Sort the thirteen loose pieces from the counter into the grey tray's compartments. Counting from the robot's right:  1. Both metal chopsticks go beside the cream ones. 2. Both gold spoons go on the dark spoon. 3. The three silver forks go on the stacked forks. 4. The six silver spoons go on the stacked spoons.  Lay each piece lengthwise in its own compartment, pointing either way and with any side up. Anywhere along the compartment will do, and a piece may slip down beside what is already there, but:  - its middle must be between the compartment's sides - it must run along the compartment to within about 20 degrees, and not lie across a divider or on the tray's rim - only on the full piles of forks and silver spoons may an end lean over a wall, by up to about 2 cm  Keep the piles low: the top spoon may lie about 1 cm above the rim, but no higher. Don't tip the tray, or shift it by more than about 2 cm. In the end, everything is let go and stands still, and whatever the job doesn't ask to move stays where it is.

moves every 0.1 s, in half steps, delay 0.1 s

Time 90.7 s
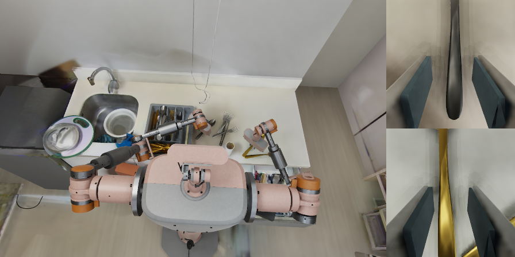C561 R597815395518597517571499429027e628778324 L519816420515597517574500433032e435751371

L500526498
L500514498498500500468e508512486
L498504500500500500468e506510488
L500502500500500500488
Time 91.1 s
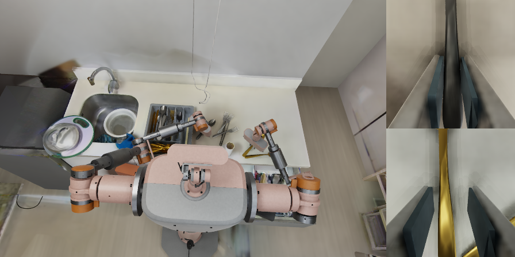C561 R597815395518597517571499429027e628778324 L520820420516597517574500433012e436753369

L500502500500500500489
L500500500500500500489
L500500500500500500489
L500474498
L500444500
L494414502500504500490
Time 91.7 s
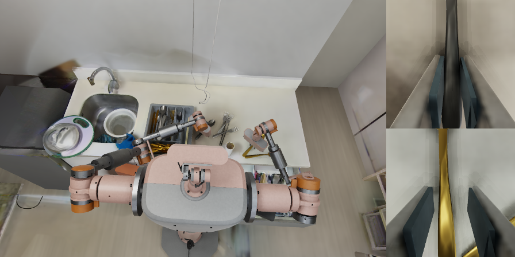C561 R597815395518597517571499429027e628778324 L519818420515598516574500433012e436753369

L490392504500506500490
L464422510500546500490
L438464514500586500490
L418484520498594500490
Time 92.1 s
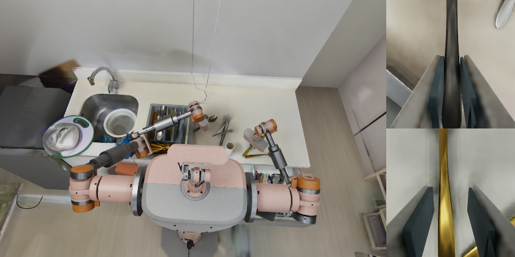C561 R597815395518597517571499429027e628778324 L514801421518598512553500415012e431748375

L410488522498594502490e428478530
L412488522498592502490e444476524
L414490520496592502490
L416490518498592502490
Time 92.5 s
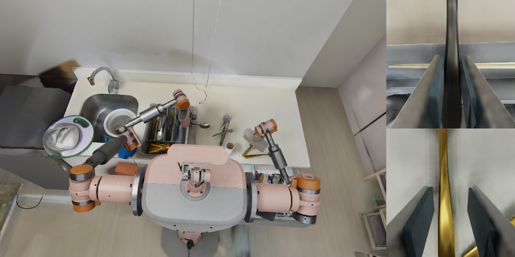C561 R597815395518597517571499429027e628778324 L496799424520598495481499402012e416743381

L412490520500592502490
L412490520500592502490e480472514
L412490520500592504490e486480510
L414490518500592502490
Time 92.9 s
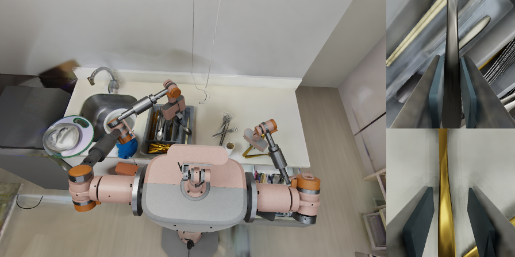C561 R597815395518597517571499429027e628778324 L478797428511598484419499441012e409735386

L414488518502594502490
L422496518502588504490
L430502516502580504490e488508496
L456524510502544502490e500534486
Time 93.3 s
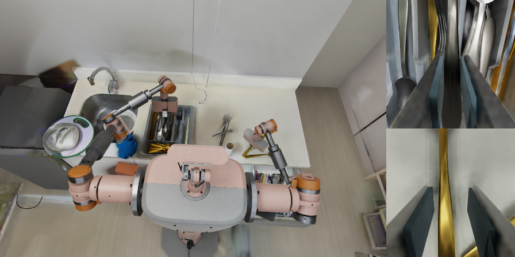C561 R597815395518597517571499429027e628778324 L460796432496598483400498508012e404731388

L484544504500506500490
L496530500
L500508500
hold
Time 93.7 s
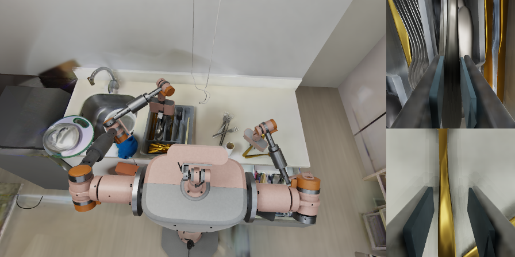C561 R597815395518597517571499429027e628778324 L456802432493598482402497519012e404736386

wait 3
R490510496496498504500 L502512496
R478518492492496510500 L504524492
R484524494494498506500 L502518494502500500514
R496524498 L500506498e508520490
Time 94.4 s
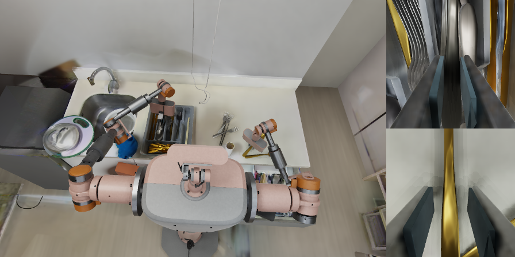C561 R595817395515598515571500430027e628778324 L457804431494598483402497519015e405737385

R500514498500500500474 L500500500500500500496e512518490
R500506498500500500474 L502500500498500500490
R500502500500500500489 L502500498
R500500500500500500489
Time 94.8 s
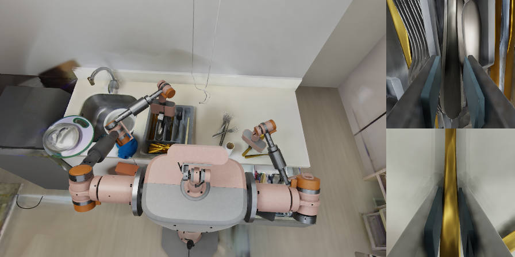C561 R594819395514598515571500430012e627778323 L457805431494598484402497519017e406739384

R500500500500500500489
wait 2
R500470500 L500476500
R500440500 L500450500
R494406502 L460452494
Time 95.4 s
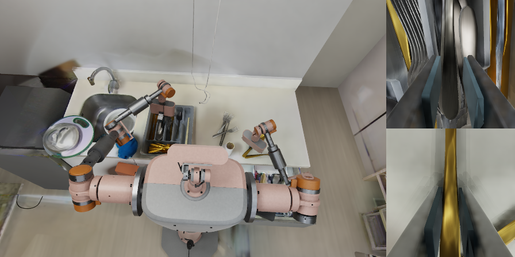C561 R594817394515598513572499430012e627778324 L457802431493598483402497519017e404739384

R490380508 L420464488
R460384514504494504490 L396476488502500500534
R434396520504488506490 L388486486502500500534
R402438526504482508490 L386490484500500500515e410518470
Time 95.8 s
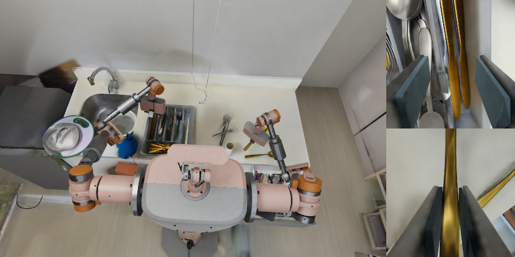C561 R589795395513598514573500432012e622773337 L441794429494599484402497519043e391739383

R382476532504478510490 L386490482e416514468
R372496530504476510490e414500524 L392490484
R372498528504476510490e412498518 L394490484
R372500528504478512490 L420492488
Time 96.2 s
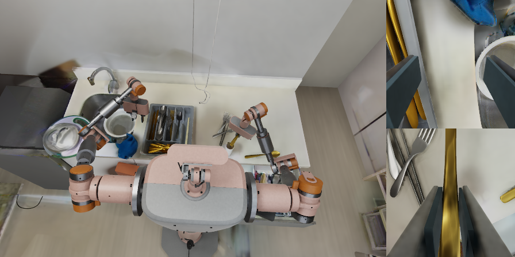C561 R565789401504598519583507444012e607770346 L418792426494599484402497520051e374740377

R372502528504478510490 L442494492
R372508528502478510490 L472498496
R374512528502478510490 L492500498
R376516526502478510490
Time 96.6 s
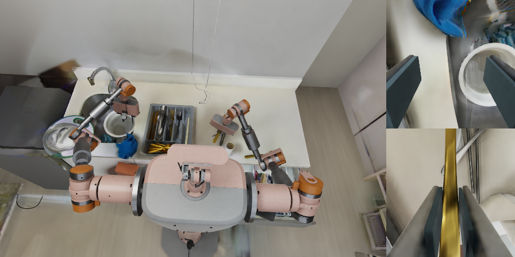C561 R539790407493598521590516458012e592768349 L408791424493598483402496519051e366740373

R374516526504478510490
R374516526504478510490
R374518526502478508490e450468524
R376518526502478508490e450462526
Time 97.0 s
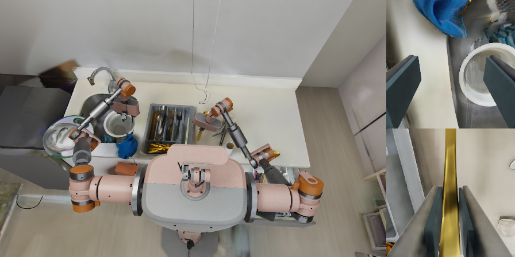C561 R513794413482596521594523474012e580764351 L408791424493598483402496519051e366740373

R376518526502478508490
R386520524502480508490
R394522522502482510490
R430538512502490506490
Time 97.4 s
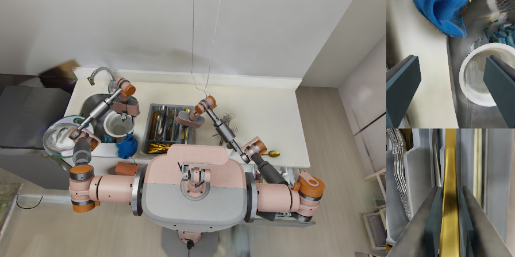C561 R487798418472594520595530489012e569757355 L408791424493598483402496519051e366740373

R466550506
R488530502
R500508500
hold
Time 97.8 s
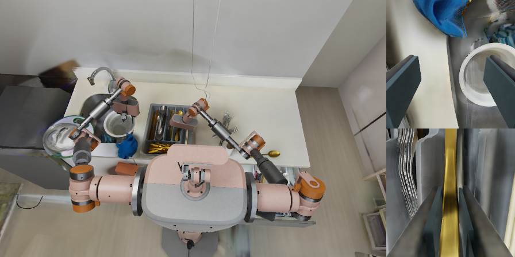C561 R480806419471594519595531493012e568752359 L408791424493598483402496519051e366740373

hold
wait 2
R498508508
R496518516500498500490
R496522512
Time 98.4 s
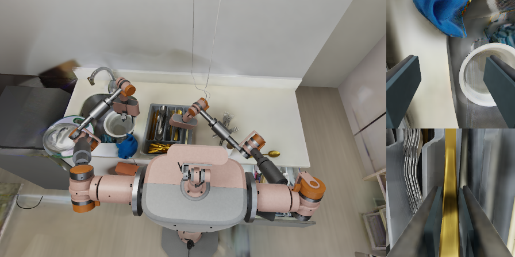C561 R479806420470593519595532493012e568752359 L408791424493598483402496519051e366740373

R496522506
R498512502500500498514
R502504502
R502500502500500500496
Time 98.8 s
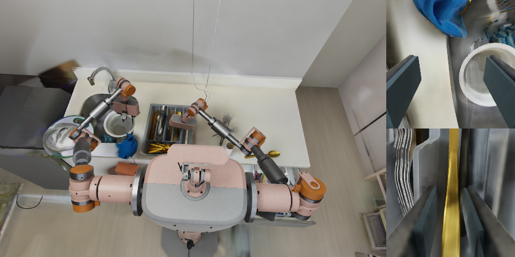C561 R479809421471594519595531494021e569749362 L408791424493598483402496519051e366740373

R500500500500500500492
hold
hold
hold
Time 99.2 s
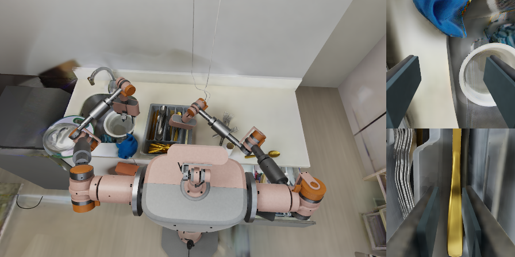C561 R479809421471594519595531494017e570749362 L408791424493598483402496519051e366740373

R508472498
R514444498
R554444486498514498500
R594458472496530494500e558538490
R614468466498534492500e562548480
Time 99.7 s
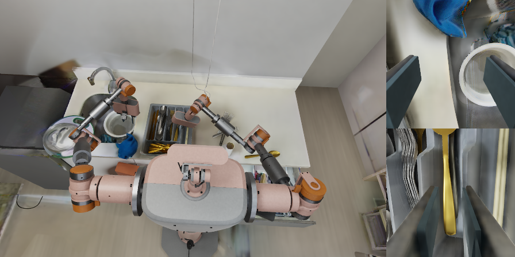C561 R487800420474594520595529486017e575749364 L408791424493598483402496519051e366740373

R614474462496536494500
R616478462496536492500
R616478462496536492500
R616476462496536492500
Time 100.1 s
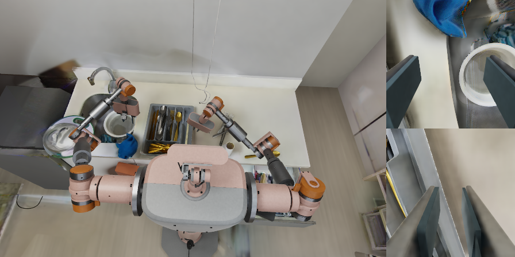C561 R511795412486596522588523459017e588757360 L408791424493598483402496519051e366740373

R618478462496536490500e542530474
R616478462496536490500e538532470
R614480460496538494500
R616486460496536492500
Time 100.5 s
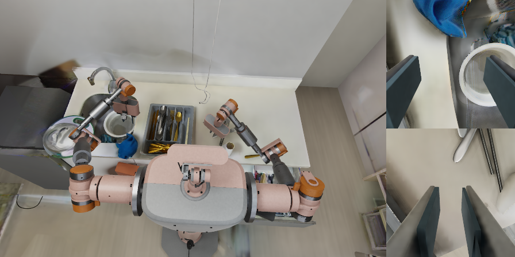C561 R535790403498598521575515436017e597762356 L408791424493598483402496519051e366740373

R618492460496536492500
R618496460496538492500
R620500460496538492500e546524464
R618506460496538492509e546526458
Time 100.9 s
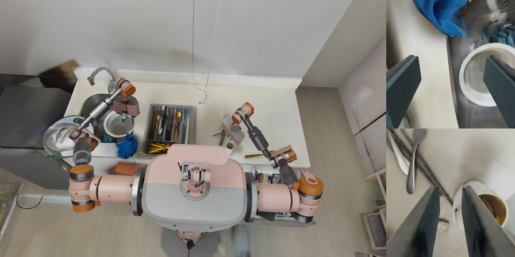C561 R560788395509598517555509417017e609766350 L408791424493598483402496519051e366740373

R616510460496540492509
R614524460494536492500
R612538460494536492500
R610550462496536490500
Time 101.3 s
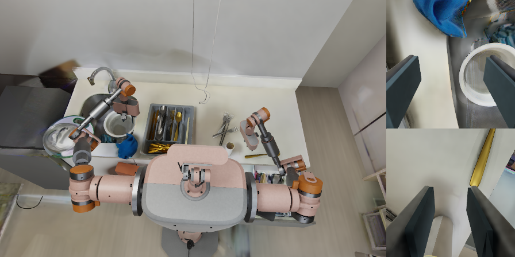C561 R584792387519598510531504405025e620771341 L408791424493598483402496519051e366740373

R606554462496536490500
R576566472496524494500
R548578480496512498500e518526430
R522572488e502524444
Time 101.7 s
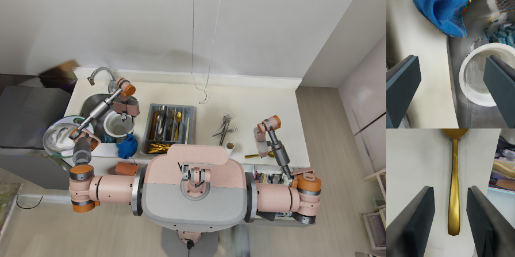C561 R603804381525597503510501401025e630775328 L408791424493598483402496519051e366740373

R506564494
R500536496
R502512496
hold
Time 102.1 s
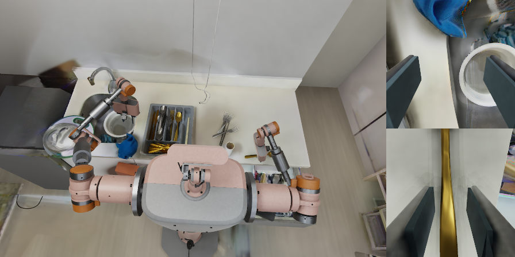C561 R604815380525597501508499400025e630778320 L408791424493598483402496519051e366740373

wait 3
R494508504
R486516508
R490520504
R496522500
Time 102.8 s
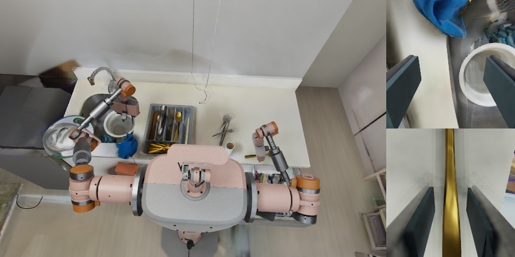C561 R603817381525597502509500400025e630778320 L408791424493598483402496519051e366740373

R500512500500500500475
R500504498500500500475
R500502500500500500489
R500500500500500500489
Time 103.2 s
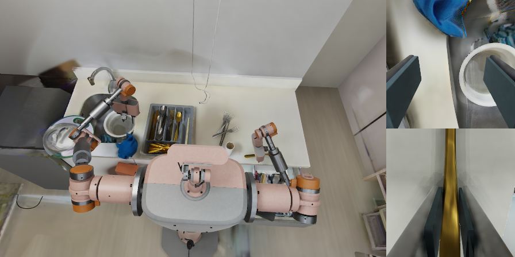C561 R603819381525597502509500400012e629779320 L408791424493598483402496519051e366740373

R500500500500500500489
hold
R500470500
R500440500
R494408504
R490384508502498500490
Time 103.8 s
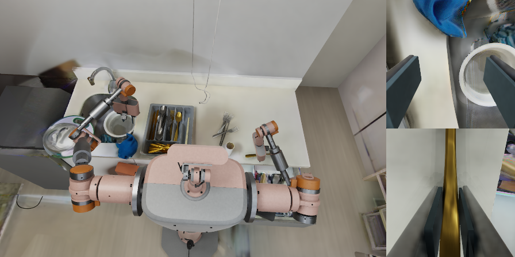C561 R603811380526597500508498400012e629777324 L408791424493598483402496519051e366740373

R460388520504488502490
R432402528506478504490
R404438536506466506490
R386470542506460508490
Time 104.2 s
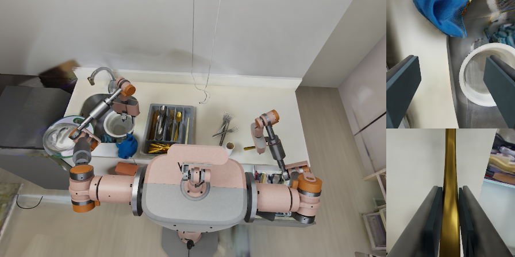C561 R593790384523597506519501402012e622772338 L408791424493598483402496519051e366740373

R380490542506460508490e424494534
R380498540506460506490e424496526
R376500540506462508490
R378498540504462508490
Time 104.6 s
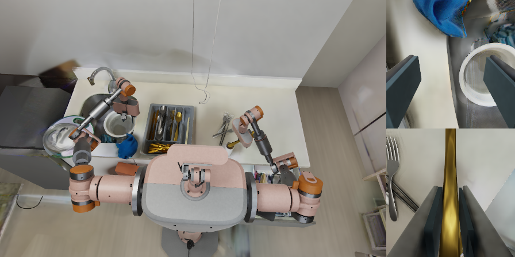C561 R568788392515598516547507412012e608770346 L408791424493598483402496519051e366740373

R380500540504460506490
R378504540506460506490
R378508540506460508490
R380512538504462506490
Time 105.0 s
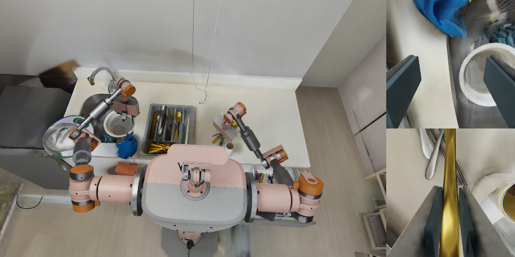C561 R543789401504597523570513430012e596766351 L408791424493598483402496519051e366740373

R382516538504462506490
R382516538506462508490
R384516538506462506490
R382516538504462506490
